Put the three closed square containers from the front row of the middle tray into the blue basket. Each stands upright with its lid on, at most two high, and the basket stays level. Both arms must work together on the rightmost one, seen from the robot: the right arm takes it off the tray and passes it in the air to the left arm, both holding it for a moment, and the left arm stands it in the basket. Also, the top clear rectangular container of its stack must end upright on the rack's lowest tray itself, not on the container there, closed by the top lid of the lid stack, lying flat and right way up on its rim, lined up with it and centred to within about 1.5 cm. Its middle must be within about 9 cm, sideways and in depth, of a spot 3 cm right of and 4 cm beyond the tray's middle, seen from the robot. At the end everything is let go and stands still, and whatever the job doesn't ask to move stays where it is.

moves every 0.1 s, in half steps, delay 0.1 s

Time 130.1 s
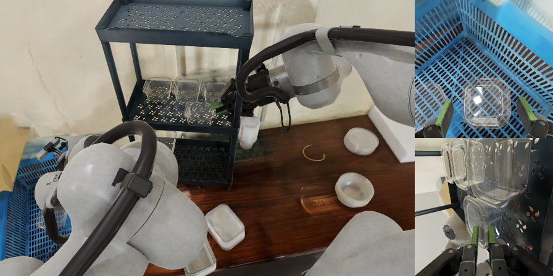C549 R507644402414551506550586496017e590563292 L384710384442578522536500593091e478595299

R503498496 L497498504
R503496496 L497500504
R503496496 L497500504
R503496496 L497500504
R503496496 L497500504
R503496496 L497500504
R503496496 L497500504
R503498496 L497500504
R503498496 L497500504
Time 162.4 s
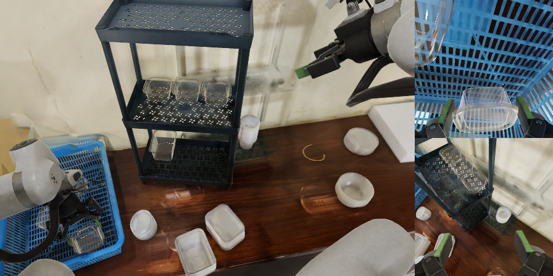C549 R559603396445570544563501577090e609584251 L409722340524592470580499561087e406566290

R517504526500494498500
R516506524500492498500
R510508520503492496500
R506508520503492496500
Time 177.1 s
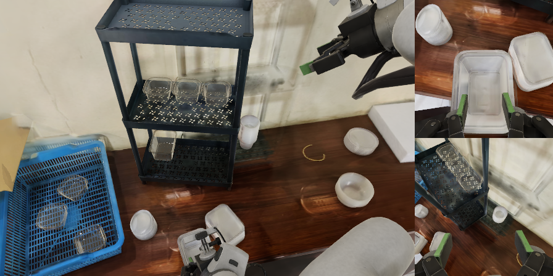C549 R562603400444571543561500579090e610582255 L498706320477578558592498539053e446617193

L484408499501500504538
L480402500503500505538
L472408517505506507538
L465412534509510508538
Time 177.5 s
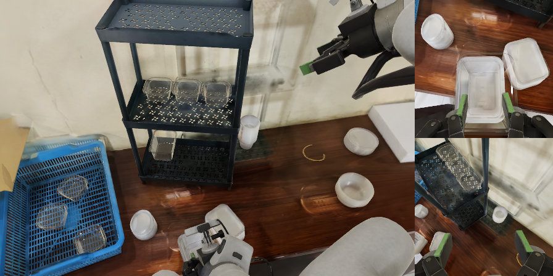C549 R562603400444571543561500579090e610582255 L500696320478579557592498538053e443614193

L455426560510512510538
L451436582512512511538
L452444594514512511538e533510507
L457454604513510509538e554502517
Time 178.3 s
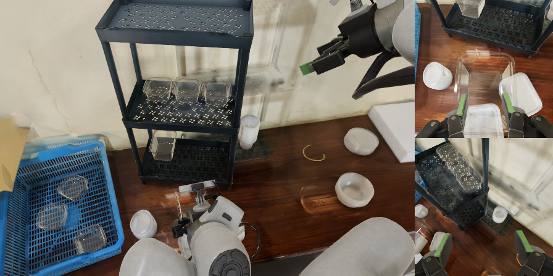C549 R562603400444571543561500579090e610582255 L494683342480574565596502527053e453611198

L482498572500510500538
L485502575498512500538
L491506578496516497538
L492512582495520497538
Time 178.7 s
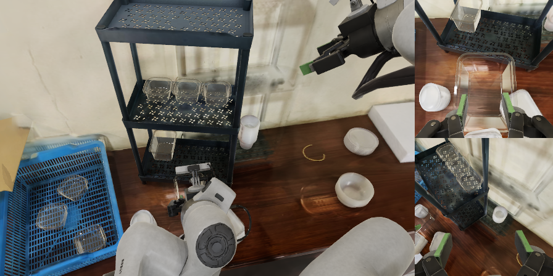C549 R562603400444571543561500579090e610582255 L491683355484572567598502522053e463604208

L492516582493520496538
L493524574491522496538e526392646
L497528565489522494538
L500522541491518494538
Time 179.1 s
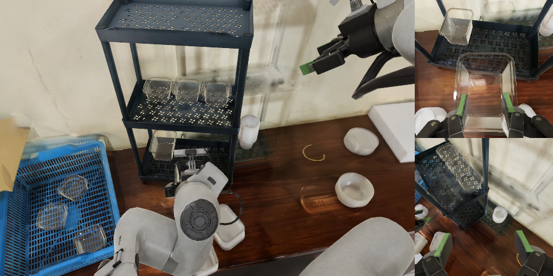C549 R562603400444571543561500579090e610582255 L490684367490573568599503512053e470593224

L500524531491518494538
L502524523491518496538
L500524518493516496538
L499524516492516498538
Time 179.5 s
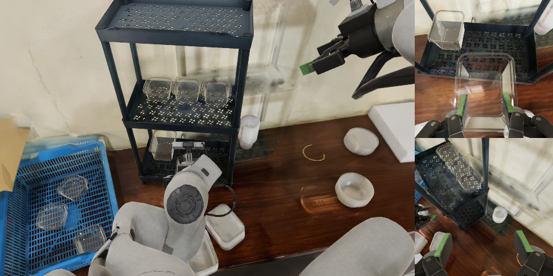C549 R562603400444571543561500579090e610582255 L489687374497575566600500504053e470582241

L500522512494516499538
L500522510494516501538
L498520508494516501538
L499520506496516501538
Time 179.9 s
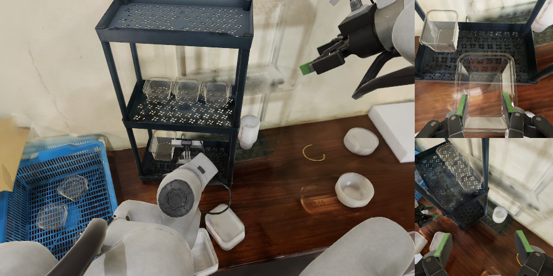C549 R562603400444571543561500579090e610582255 L489690376502576565600499499053e467576253

L499522504496516501538
L498522500496514501538
L497518495495510503538
L495512493497508504538
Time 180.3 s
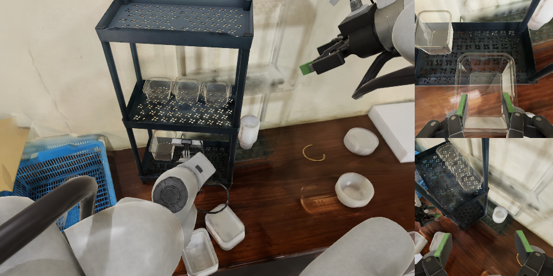C549 R562603400444571543561500579090e610582255 L490692378505576565600498494053e464573262

L494510491497506504538
L494510491499506506538
L491510492499506506538
L489510492499504506538
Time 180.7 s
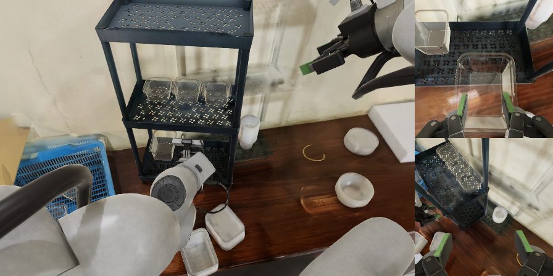C549 R562603400444571543561500579090e610582255 L491692378507577564600497492053e462572264

L489508494499502504538
L491504496500500502538
L494502499500500502538
L498500500500500500538
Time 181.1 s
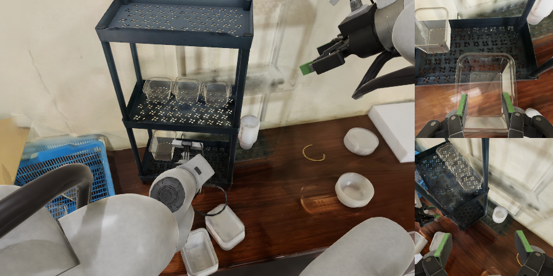C549 R562603400444571543561500579090e610582255 L489693377507577563600499491053e462572264

L500498500500500500538
L500498502500500500538
L500500502502498500538
L499504504504498499538
L501508506504496499538
L499512506504496499538
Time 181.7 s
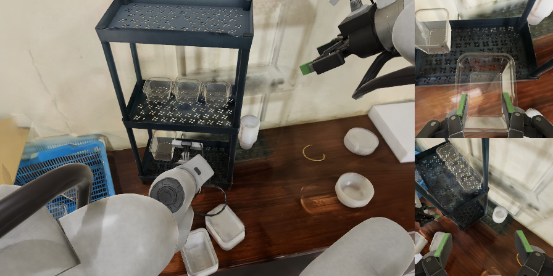C549 R562603400444571543561500579090e610582255 L489693377507577564600500490053e462572265

L501516506504494499538
L501516506506494499538
L500520508509492498538
L500522512510492500538
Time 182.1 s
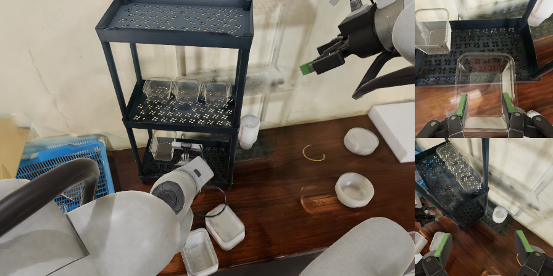C549 R562603400444571543561500579090e610582255 L489695378507575565600499491053e463573267

L497528514512490500538
L496530518514490501538
L497528526512490500538
L499524535512492502538
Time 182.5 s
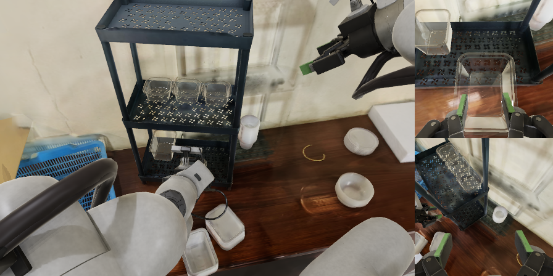C549 R562603400444571543561500579090e610582255 L489697379506572569600498494053e467575269

L501516545510494502538
L508512553510494500538
L509510557508496500538
L511510559508496500538
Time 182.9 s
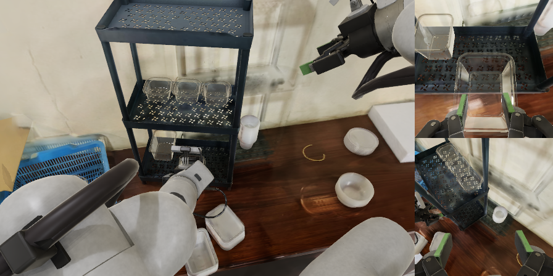C549 R562603400444571543561500579090e610582255 L489698382505570571600499495053e471578271

L510510561508496500538e544540525
L512510564508496500538
L511516559506496499538
L509518557504496501538
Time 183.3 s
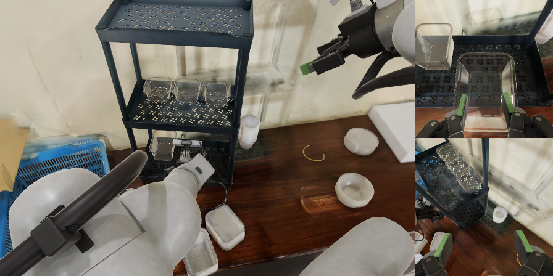C549 R562603400444571543561500579090e610582255 L489699389505568573600498495053e474581275

L509526547498496502538
L510532541492496500538
L509538535487496502538
L510540533485496501538
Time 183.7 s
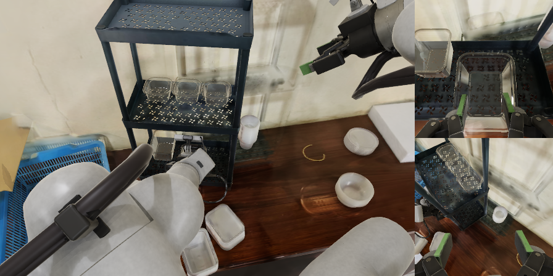C549 R562603400444571543561500579090e610582255 L489700395504568573600499495053e475583279

L509532526488496500538
L510532522488496500538
L509530518488496500538
L509530514486496499538
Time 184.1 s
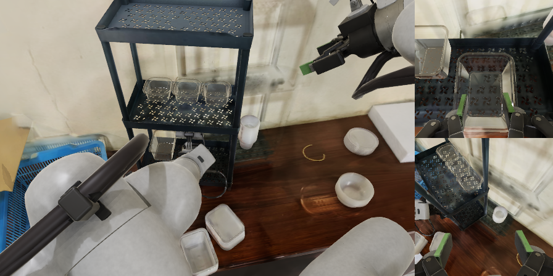C549 R562603400444571543561500579090e610582255 L489704398504572569600500495053e474583284

L509530514486496499538
L512528513484496499538
L512526511484496499538
L513520509488496498538
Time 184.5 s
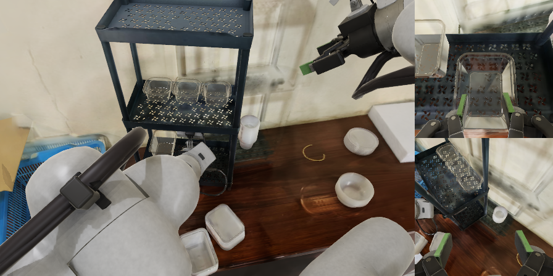C549 R562603400444571543561500579090e610582255 L489707400503576565600501495053e474584287

L511512506492496498538
L512508502495496497481
L510508502495496497481
L510508502495496497481
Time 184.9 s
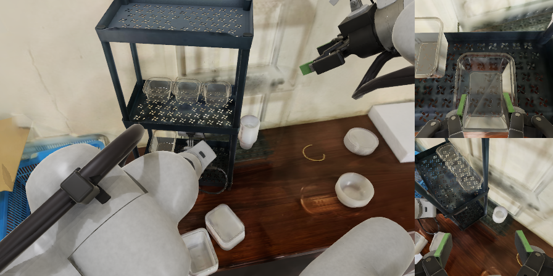C549 R562603400444571543561500579090e610582255 L490708400502577563600501495053e473584288

L510508502495496497490
L508506502
L506504501
L502502500498500500489
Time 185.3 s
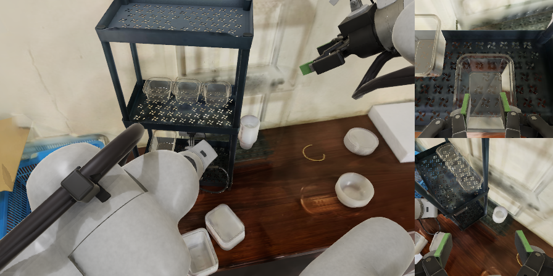C549 R562603400444571543561500579090e610582255 L491709400502579562600500497040e473584289

hold
hold
L500500500
hold
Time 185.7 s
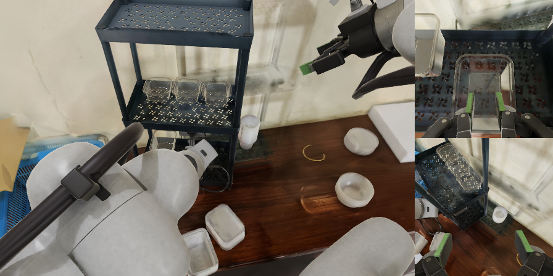C549 R562603400444571543561500579090e610582255 L491709401502579561600499497034e473584289

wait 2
L498494498506500499500
L499488494510500500500
L500484492516500499500
L496480489520498500500
L491478486520498500500
L487478485520496502500
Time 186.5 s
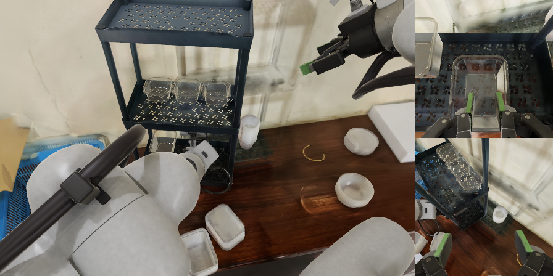C549 R562603400444571543561500579090e610582255 L492707400504577564600498496034e473584288

L486474487520496502500
L484470487520496502500
L485474474516496503500
L484480460514496503500
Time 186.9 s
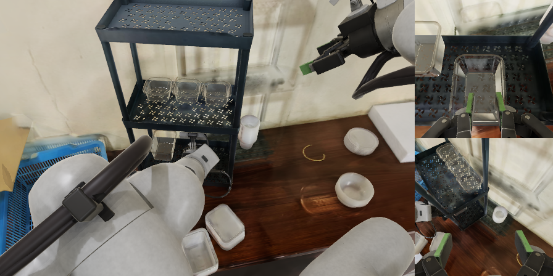C549 R562603400444571543561500579090e610582255 L493704397504573568600498496034e475584283

L482484445512498502500
L482484437510498502500
L479482431510498502500
L480476427508498502500
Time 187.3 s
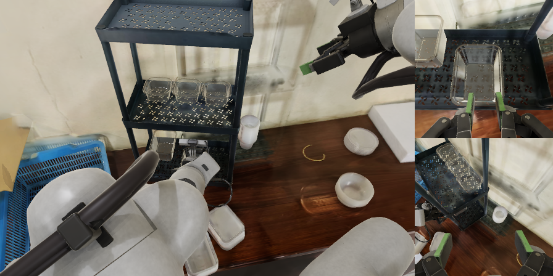C549 R562603400444571543561500579090e610582255 L493704390504572569600499496034e476583276

L480474425508498502500
L480472425506500501500e486484416
L485476434498510500500
L489480443488518498500
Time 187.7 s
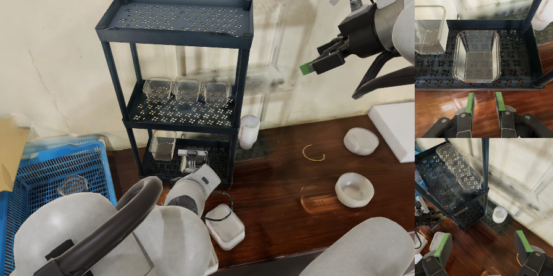C549 R562603400444571543561500579090e610582255 L492702380504571570600499495034e475581268

L502486451478526498508
L513488458470532496508
L525490456464538495517
L533492456460540496510
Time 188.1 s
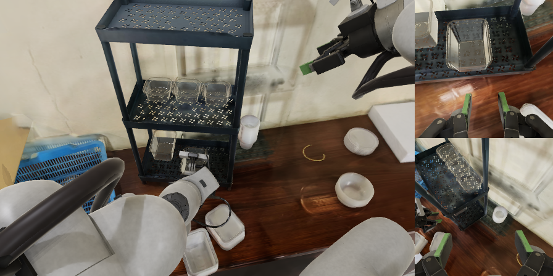C549 R562603400444571543561500579090e610582255 L494701374509576564599499486043e467575268

L540488455460536496516
L546484456460532496508
L554482456464524497537
L556482454467518500530
